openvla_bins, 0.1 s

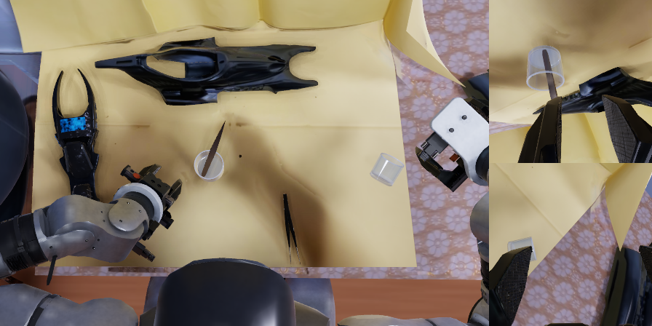R 267 -46 814, -26 -43 87, 68 -72 -15, 82. L -115 22 880, 25 -36 90, -81 -59 -2, 29. Camera 970, 0 -15 -99

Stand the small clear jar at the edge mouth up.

125 128 132 122 136 103 206 120 131 130 113 117 138 92
